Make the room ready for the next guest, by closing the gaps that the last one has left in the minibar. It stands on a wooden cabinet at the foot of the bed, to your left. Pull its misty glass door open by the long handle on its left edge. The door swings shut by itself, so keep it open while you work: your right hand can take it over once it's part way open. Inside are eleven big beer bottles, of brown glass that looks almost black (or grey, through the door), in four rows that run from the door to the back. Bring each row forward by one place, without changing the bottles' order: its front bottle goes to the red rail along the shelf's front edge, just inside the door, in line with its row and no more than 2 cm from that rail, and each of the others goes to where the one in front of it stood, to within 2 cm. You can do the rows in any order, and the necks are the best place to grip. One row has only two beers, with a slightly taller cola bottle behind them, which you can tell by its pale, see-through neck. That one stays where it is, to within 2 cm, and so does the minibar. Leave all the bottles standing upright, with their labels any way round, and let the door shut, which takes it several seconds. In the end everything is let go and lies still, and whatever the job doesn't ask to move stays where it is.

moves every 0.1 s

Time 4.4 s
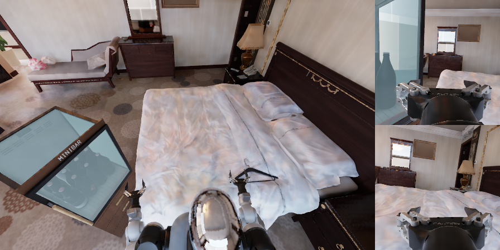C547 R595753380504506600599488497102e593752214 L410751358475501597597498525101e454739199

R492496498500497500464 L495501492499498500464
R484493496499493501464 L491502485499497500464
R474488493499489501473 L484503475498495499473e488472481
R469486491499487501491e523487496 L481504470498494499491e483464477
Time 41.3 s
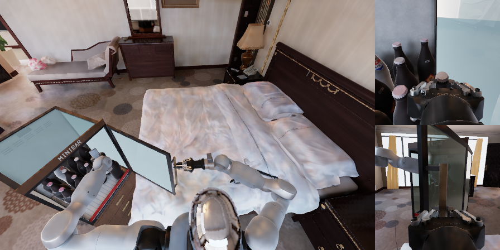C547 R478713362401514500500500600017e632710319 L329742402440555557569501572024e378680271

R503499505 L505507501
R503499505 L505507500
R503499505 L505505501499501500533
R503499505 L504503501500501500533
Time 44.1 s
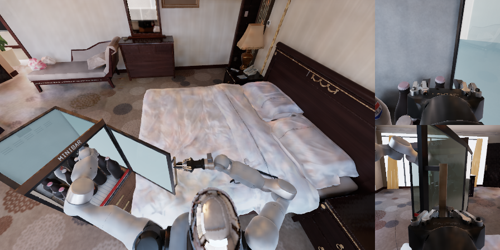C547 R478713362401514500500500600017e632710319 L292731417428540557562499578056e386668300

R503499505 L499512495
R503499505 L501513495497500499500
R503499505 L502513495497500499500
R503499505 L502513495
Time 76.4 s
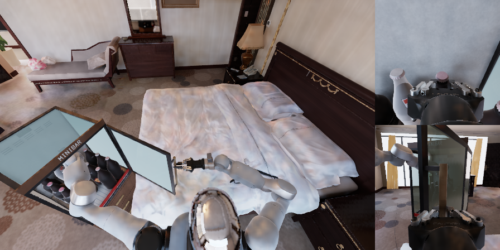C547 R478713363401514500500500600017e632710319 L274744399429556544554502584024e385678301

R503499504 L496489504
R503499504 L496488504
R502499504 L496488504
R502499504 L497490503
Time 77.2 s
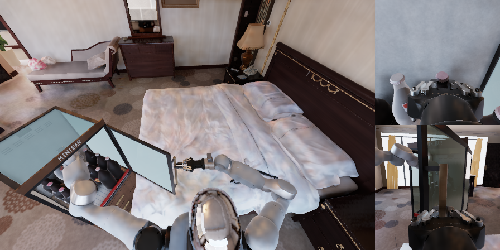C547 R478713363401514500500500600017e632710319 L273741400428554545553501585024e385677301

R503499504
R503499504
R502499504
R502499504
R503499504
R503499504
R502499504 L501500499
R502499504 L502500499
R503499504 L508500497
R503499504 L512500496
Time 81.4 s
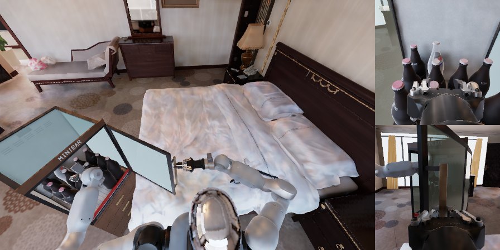C547 R478713363401514500500500600017e632710319 L314733361422553533538499592055e382704248

R502499504 L512505491498500499500
R503499504 L510505492498500499500e501497494
R503499504 L510504492498499500500e501497494
R502499504 L510504491
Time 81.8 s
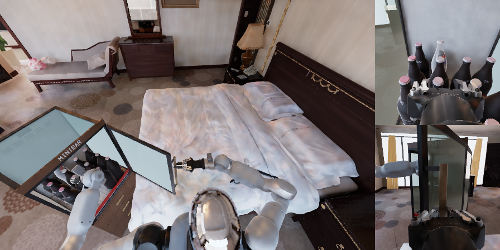C547 R478713363401514500500500600017e632710319 L316733357421553531536499593055e382704245

R502499504 L510505493498500500500
R502499504 L509505492
R502499504 L509505493499500499500
R503499504 L508505493
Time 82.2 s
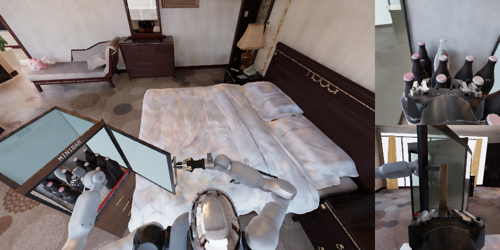C547 R478713363401514500500500600017e632710319 L318733354421553529534499594055e383706243

R503499504 L508504495e500495496
R502499504 L506504497e499494497
R502499504 L505504499
R502499504 L505504501
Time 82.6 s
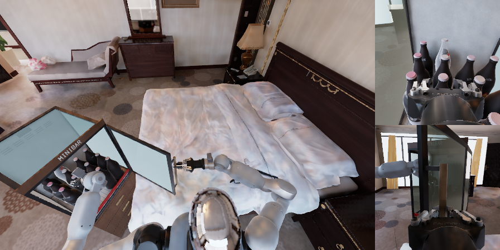C547 R478713363401514500500500600017e632710319 L318733353421554529534499594055e383705242

R502499504 L505504501
R503499504 L505505500
R503499504 L504504500
R502499504 L503503500
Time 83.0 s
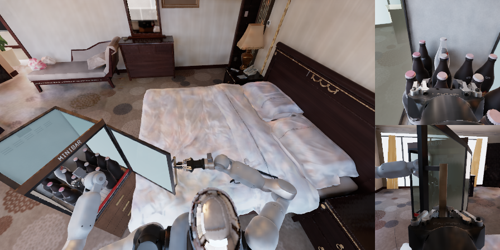C547 R478713363401514500500500600017e632710319 L319734353421554530535500594055e383705242

R502499504 L501502499
R502499504
R502499504
R502499504
R503499504
R503499504
R502499504 L494506502
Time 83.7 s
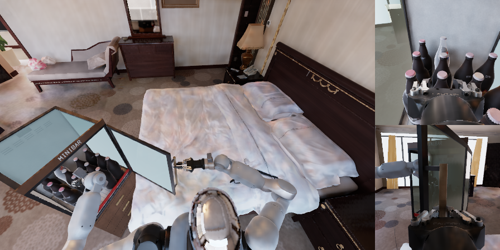C547 R478713363401514500500500600017e632710319 L319735353421554530535500594055e383704242

R502499504 L488511505
R502499504 L482516506
R502499504 L481515506
R502499504 L482514504
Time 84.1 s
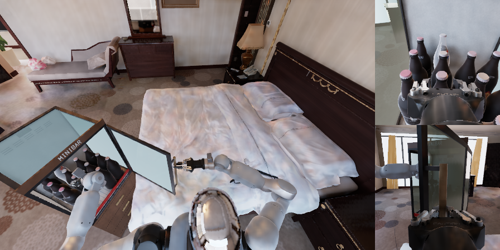C547 R478713363401514500500500600017e632710319 L314740356422554530536500593055e382703244

R502499504 L485511504
R502499504 L488509503
R503499504 L490507503
R503499504 L493504502
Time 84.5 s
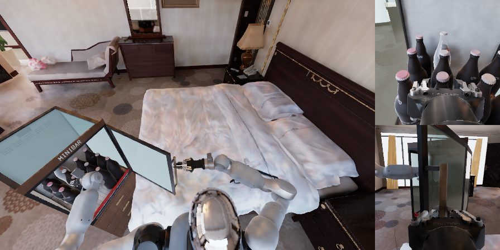C547 R478713363401514500500500600017e632710319 L310744357422554530535500594055e381701246

R502499504 L496501501499499501460
R502499504 L499500501500499501460
R502499504 L499500500500500500460
R502499504 L499500500500500500474
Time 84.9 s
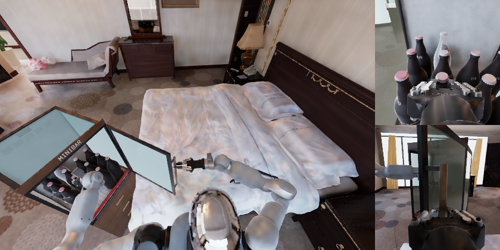C547 R478713363401514500500500600017e632710319 L309744358421554529535501594024e381700247

R502499504 L499500499500500500478
R502499504 L499500499500499500477
R502499504 L499500499500499500477
R502499504 L499497500
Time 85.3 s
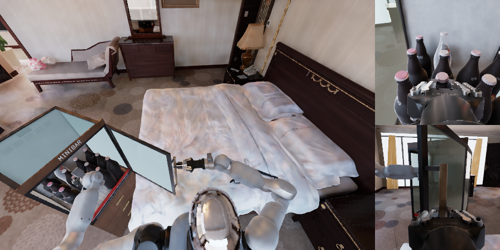C547 R478713363401514500500500600017e632710319 L309744358421554529535501594024e381700247

R502499504 L499495500500500501490
R502499504 L499492500
R502499504 L499490500
R502499504 L499489500
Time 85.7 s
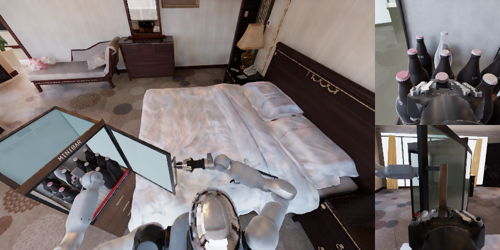C547 R478713363401514500500500600017e632710319 L309744357421555528535502594024e381701247

R502499504 L499488502
R502499504 L499488503
R503499504 L499488504
R502499504 L499488505
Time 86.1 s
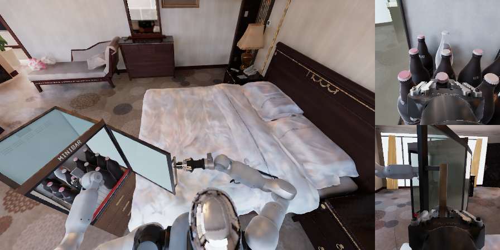C547 R478713363401514500500500600017e632710319 L309744356421555528534502594024e381701246

R502499504 L499488505
R502499504 L499488505
R502499504 L500488505
R502499504 L500490505
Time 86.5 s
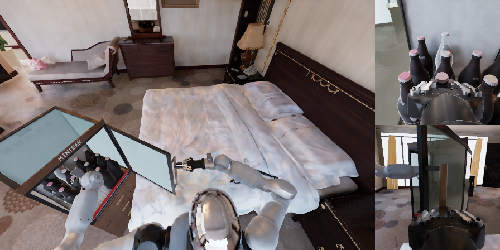C547 R478713363401514500500500600017e632710319 L309742357421555528534502594024e381701246

R502499504 L500493504
R502499504 L499496502
R502499504 L499497502
R502499504 L500498501
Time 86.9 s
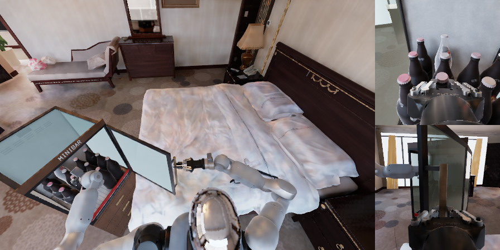C547 R478713363401514500500500600017e632710319 L309741357421554528535501594024e381701247

R502499504
R502499504
R502499503
R502499503 L501500500
R502499503 L502500499
R502499503 L508500497500501500490
R502499503 L512501494
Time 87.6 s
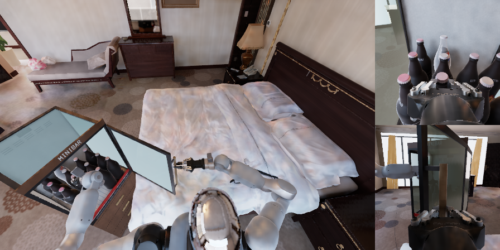C547 R478713363401514500500500600017e632710319 L311740357421553529535501594024e382702245

R502499503 L520502492500503499490
R502499503 L526503490499504499490
R502499503 L531503488499504499490
R502499503 L532502488499504499490
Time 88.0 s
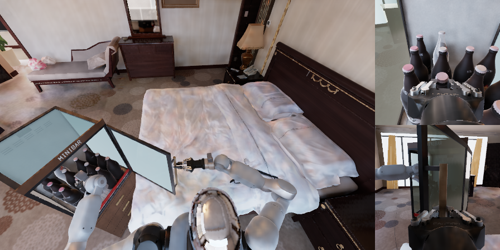C547 R478713363401514500500500600017e632710319 L321741353423554533539501592024e385706239

R502499503 L531502489499504499490
R502499503 L530501489499504499490
R502499503 L524502491499503499490
R502499503 L519503493499502499490
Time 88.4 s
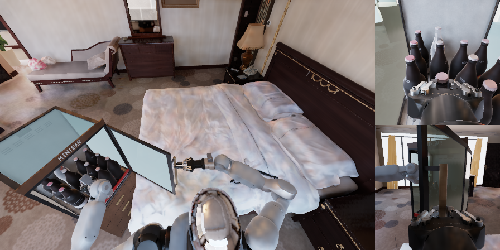C547 R478713363401514500500500600017e632710319 L330741349424555535543501590024e387709233

R502499503 L511505495
R502499503 L507507496
R502499503 L503509497e501494494
R502499503 L502510498e500492495
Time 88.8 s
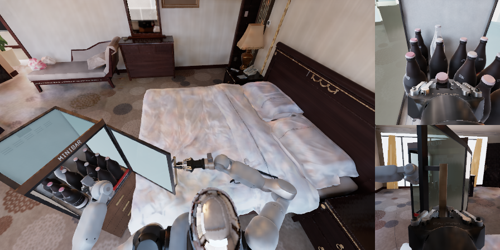C547 R478713363401514500500500600017e632710319 L332742348425555536543500590024e388708232

R502499503 L502509498
R502499503 L501507499
R502499503 L501506499500501500533
R502499503 L501506498499501500533
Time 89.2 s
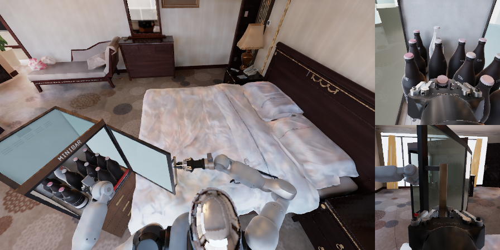C547 R478713363401514500500500600017e632710319 L332742349424554537544500590027e388707231

R502499503 L502510496498500498528
R502499503 L504518493497500497511
R502499503 L498513496497500497500
R502499503 L492510499496500496500
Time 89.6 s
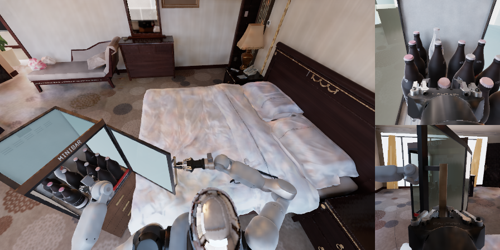C547 R478713363401514500500500600017e632710319 L332740349424553538544499590056e388707231

R502499503 L479500505497499498500
R502499503 L472495509
R502499503 L476499505499498498500
R502499503 L474503505499496498500
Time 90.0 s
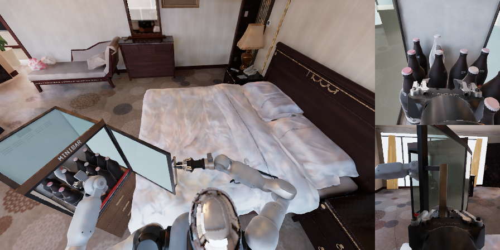C547 R478713363401514500500500600017e632710319 L323736353424553537543500590056e385705237

R502499503 L470506507498496499500e489484519
R502499503 L469506507498496499500e489483520
R502499503 L469508505497495499500
R502499503 L471507504498495498500
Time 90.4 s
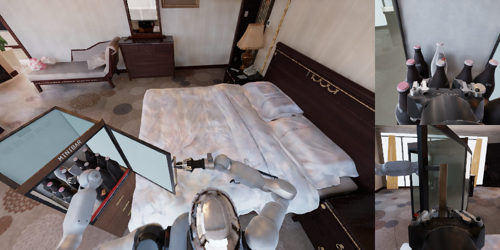C547 R478713363401514500500500600017e632710319 L310733359421553532537499593056e381699246

R502499503 L475508503498496498500
R502499503 L479508501498497499500
R502499503 L489510499498498499500
R502499503 L491511498498498498500
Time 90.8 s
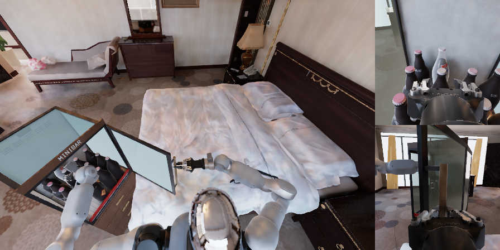C547 R478713363401514500500500600017e632710319 L303732362420552530534499594056e379695251

R502499503 L491511499498498498500
R502499503 L490509498498498498500
R502499503 L492510497498499498500
R502499503 L493510498
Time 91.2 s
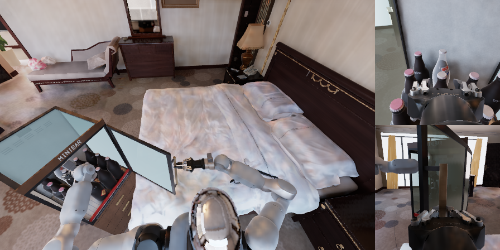C547 R478713363401514500500500600017e632710319 L299732363420553528533499594056e379694254

R502499503 L493511498498499499500
R502499503 L493511498498498499500
R502499503 L494511497498498498500
R502499503 L497511495497499498500
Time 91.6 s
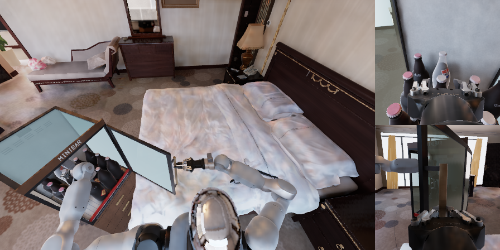C547 R478713363401514500500500600017e632710319 L297732364419552527531499595056e378692256

R502499503 L499511494497500498500
R502499503 L500511495
R502499503 L500511495
R502499503 L500511495
